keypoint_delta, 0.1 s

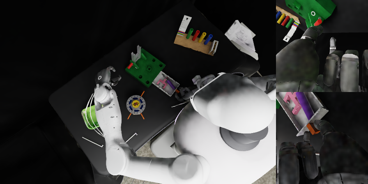R 243 1168 240, -62 62 48, 61 0 79, 25, tips -43 -79 195, -40 -112 195, -22 -78 94, -2 -80 88, 17 -86 79. L -134 1061 323, 37 86 34, -67 0 74, 30, tips -52 77 191, -51 117 191, -27 82 91, -7 83 86, 12 89 76. Camera 1208, -1 98 20, 100 1 0

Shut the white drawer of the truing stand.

R500512498496500496501501503t500500500i500500500 L500500500502500497496500503t500500500i500501500
